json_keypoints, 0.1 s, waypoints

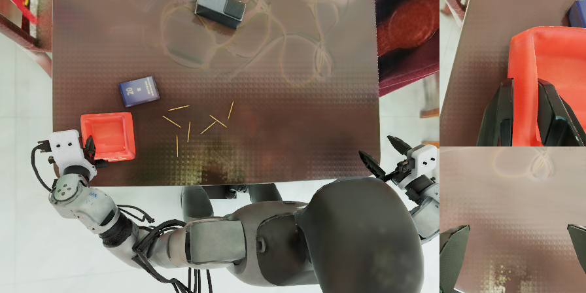R 173 -273 176, 73 33 -60, 41 -91 -1, 82. L 174 401 64, 70 6 -72, 16 -99 7, 16. Camera 133 227 728, 5 -20 -98, 2 -98 20
{"right": {"points": [85.2, -312.5, 248.0, 152.0, -226.2, 176.8, 193.7, -319.0, 176.0]}, "left": {"points": [90.5, 393.8, 149.8, 176.9, 383.4, 65.2, 171.1, 419.1, 62.7]}}

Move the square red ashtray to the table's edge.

{"left": {"points": [91.3, 392.9, 150.2, 177.3, 389.5, 66.1, 174.1, 409.3, 64.4]}}
